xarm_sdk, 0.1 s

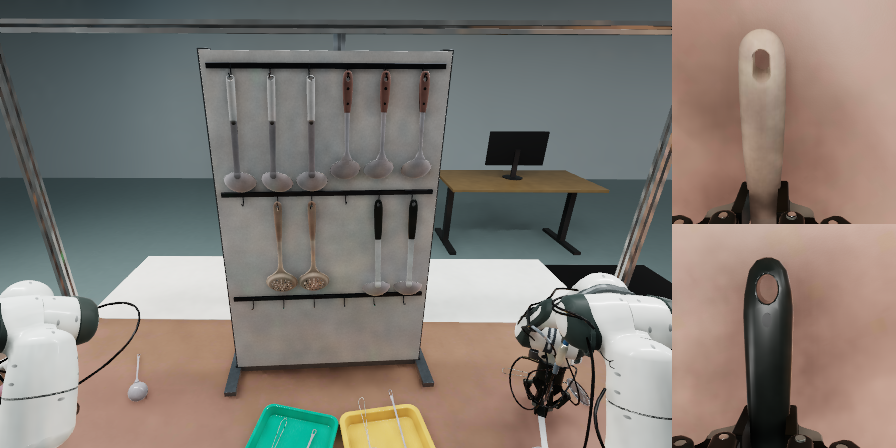R 491 -647 44, -24 13 -96, -42 -91 -2, 24. L 329 924 47, -14 -19 -97, 78 -62 2, 20. Camera -394 -2 1057, 92 1 -38, 2 -100 0
right.set_servo_cartesian([491.2, -646.6, 44.2, -178.5, 15.8, -24.2])
right.set_gripper_position(233)
left.set_servo_cartesian([328.8, 924.4, 46.9, 179.1, 13.7, 51.2])
left.set_gripper_position(191)

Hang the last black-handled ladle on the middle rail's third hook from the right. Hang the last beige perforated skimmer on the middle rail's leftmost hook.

right.set_servo_cartesian([482.5, -650.2, 89.0, -180.0, 16.7, -24.6])
right.set_gripper_position(3)
left.set_servo_cartesian([327.8, 921.4, 87.9, 180.0, 14.0, 51.2])
left.set_gripper_position(0)
